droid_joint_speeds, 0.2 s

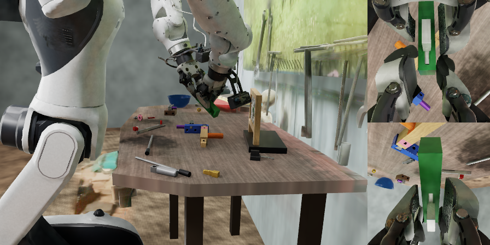R joints 30 -61 -52 -90 132 39 18, 399 -74 154, -13 54 -83, -85 -50 -19, 28. L joints -49 -98 53 -111 -49 16 -4, 378 -46 177, 38 -32 -87, -85 -50 -18, 19. Camera 214 -1083 336, 10 97 -24, 99 -11 0

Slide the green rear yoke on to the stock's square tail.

[0.00, 0.00, 0.00, 0.00, 0.00, 0.00, 0.00, 1.00, 0.00, 0.00, 0.00, 0.00, 0.00, 0.00, 0.00, 1.00]
